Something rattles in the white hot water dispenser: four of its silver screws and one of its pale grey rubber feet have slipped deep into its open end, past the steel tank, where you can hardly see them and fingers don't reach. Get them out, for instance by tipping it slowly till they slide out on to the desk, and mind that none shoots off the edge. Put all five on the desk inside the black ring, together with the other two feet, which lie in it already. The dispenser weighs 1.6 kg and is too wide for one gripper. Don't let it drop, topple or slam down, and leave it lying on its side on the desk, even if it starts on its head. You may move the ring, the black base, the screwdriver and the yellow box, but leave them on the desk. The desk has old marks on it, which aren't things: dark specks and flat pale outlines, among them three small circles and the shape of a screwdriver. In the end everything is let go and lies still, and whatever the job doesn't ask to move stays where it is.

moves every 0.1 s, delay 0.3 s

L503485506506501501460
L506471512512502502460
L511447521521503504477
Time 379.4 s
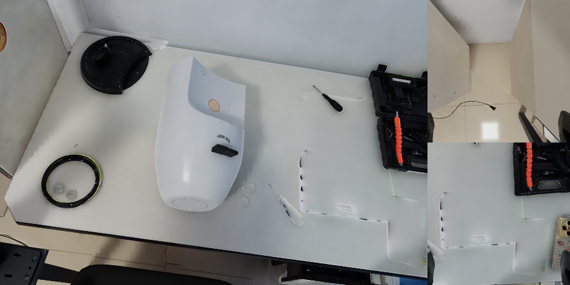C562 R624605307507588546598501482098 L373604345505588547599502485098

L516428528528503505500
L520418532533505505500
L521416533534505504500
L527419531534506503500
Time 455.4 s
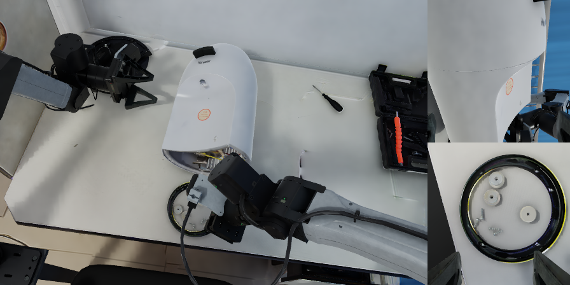C562 R519662292461591515537500593056 L483649365598500481499400493095

done
